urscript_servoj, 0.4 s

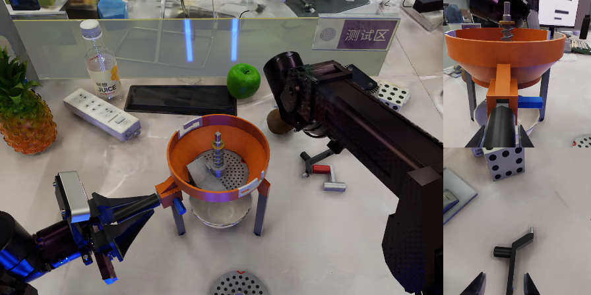R joints 17 141 128 -55 44 68, 559 -253 88, 44 -59 -68, -84 -54 -7, 27. L joints -12 114 31 87 50 -1, 363 87 126, 47 -88 4, -88 -47 -1, 20. Camera 71 -26 604, 65 -1 -76, -1 -100 0
servoj([0.2930, 2.4668, 2.2382, -0.9665, 0.7661, 1.1917]) # right
rq_move(177) # right
servoj([-0.2079, 1.9836, 0.5478, 1.5223, 0.8744, -0.0227]) # left
rq_move(196) # left

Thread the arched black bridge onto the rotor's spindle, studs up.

servoj([0.2849, 2.5823, 2.4178, -1.1184, 0.7329, 1.2802]) # right
rq_move(173) # right
rq_move(255) # left
